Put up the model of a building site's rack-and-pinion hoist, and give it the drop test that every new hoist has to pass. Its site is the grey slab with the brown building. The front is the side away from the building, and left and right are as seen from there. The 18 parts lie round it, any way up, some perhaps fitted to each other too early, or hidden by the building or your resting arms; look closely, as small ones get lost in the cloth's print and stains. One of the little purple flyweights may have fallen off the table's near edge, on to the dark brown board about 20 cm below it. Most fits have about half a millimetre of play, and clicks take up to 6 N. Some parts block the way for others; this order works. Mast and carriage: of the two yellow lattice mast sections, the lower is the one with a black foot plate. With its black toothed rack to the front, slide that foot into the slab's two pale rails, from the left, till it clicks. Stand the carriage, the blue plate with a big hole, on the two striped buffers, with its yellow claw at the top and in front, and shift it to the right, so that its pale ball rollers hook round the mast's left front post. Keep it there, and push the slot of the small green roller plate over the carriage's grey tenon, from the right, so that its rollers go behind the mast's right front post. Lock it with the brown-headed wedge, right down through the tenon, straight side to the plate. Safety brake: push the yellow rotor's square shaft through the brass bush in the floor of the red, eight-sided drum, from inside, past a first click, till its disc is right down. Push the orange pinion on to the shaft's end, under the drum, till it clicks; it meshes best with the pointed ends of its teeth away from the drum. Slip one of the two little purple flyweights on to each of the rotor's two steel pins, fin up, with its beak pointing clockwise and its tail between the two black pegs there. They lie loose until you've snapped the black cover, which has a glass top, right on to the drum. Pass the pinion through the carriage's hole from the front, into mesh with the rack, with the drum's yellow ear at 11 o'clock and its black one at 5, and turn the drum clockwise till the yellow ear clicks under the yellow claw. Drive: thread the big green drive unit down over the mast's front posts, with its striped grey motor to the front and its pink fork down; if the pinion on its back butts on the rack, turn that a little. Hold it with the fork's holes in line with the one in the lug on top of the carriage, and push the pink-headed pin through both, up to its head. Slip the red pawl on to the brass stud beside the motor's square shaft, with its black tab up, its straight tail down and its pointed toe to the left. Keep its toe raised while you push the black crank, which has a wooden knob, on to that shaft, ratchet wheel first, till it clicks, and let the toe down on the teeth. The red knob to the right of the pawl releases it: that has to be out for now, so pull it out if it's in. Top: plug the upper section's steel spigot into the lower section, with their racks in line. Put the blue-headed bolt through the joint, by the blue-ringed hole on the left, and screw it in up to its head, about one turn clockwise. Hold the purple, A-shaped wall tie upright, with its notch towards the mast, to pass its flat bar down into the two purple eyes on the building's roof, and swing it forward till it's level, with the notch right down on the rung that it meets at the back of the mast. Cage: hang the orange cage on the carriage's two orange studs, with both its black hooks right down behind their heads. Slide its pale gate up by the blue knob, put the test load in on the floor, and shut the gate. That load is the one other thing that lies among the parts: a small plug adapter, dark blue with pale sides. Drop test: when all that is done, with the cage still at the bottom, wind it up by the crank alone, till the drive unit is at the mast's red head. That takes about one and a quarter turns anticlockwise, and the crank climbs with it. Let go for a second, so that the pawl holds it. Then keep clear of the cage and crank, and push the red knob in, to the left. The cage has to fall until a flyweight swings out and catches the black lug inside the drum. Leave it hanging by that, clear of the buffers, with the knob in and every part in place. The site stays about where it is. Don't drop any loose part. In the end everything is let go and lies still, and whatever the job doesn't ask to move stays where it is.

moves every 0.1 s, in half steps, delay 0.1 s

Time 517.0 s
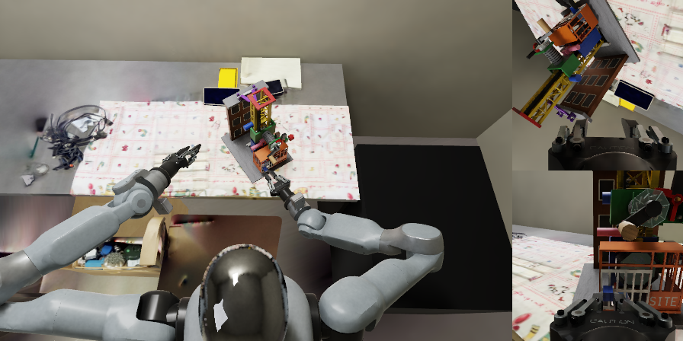C565 R509794388449524583585501552019e617727293 L450734381540542582415550515050e363668259

hold
hold
hold
R515492479500500502505
R529482456498500504505
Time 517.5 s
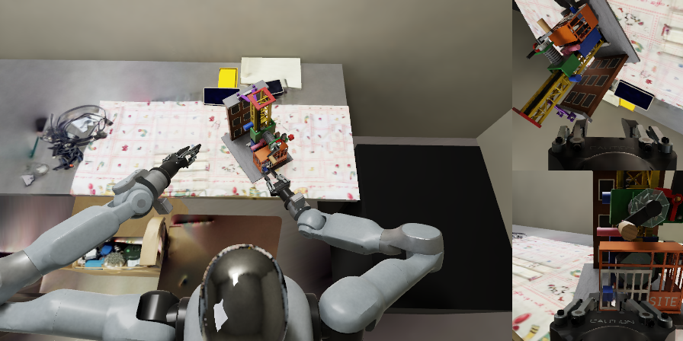C565 R510793388449523583585501552024e618727292 L450734381540542582415550515050e363668259

R533476460491502519500
R526466474488502531500
R529462484488502535500
R531460486488502535500
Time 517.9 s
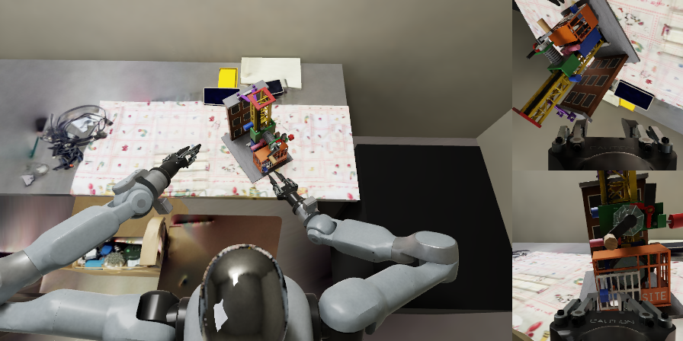C565 R515787381446519582584518551028e624722285 L450734381540542582415550515050e363668259

R531464486488504535500
R529464488488504535500
R525466490488502535500
R526464496488504535500e512500463
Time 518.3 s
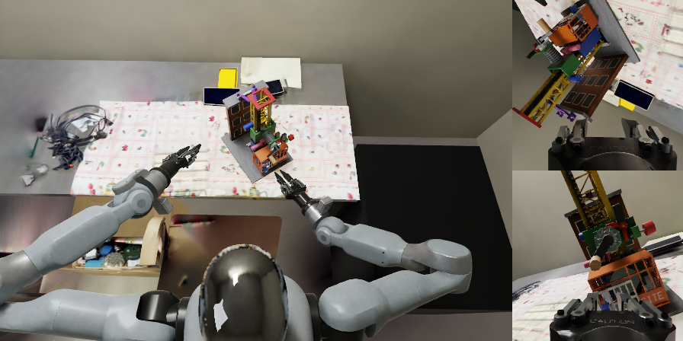C565 R521779379444512582577544546028e627719278 L450734381540542582415550515050e363668259

R520464505488504535500e508506467
R517466509488504535500
R511466519488504535500
R508466526488502535500
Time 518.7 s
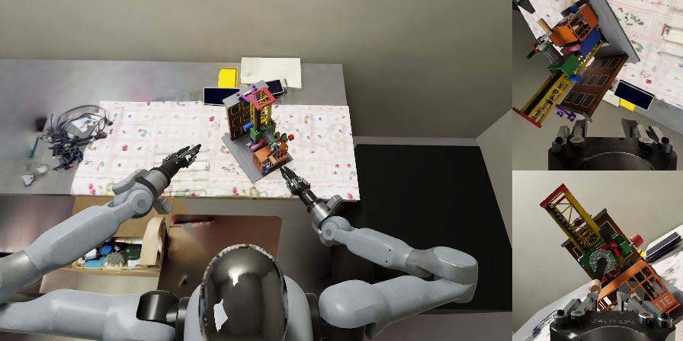C565 R525771380444504583563567539028e629719274 L450734381540542582415550515050e363668259

R497464538490502535500
R489464549490504535500
R490478531493502518500
R497494508
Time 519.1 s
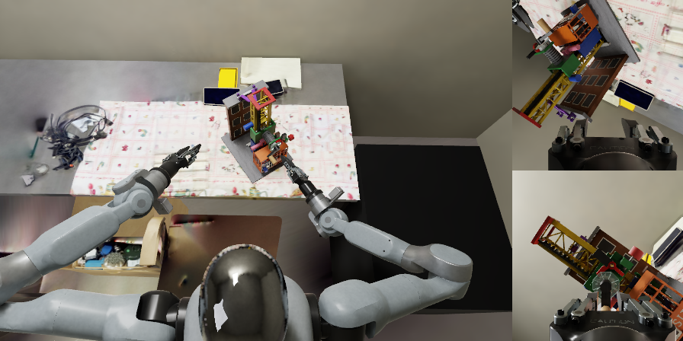C565 R524764388446497584545583532028e627722276 L450734381540542582415550515050e363668259

Re499508492
Re499508492
hold
hold
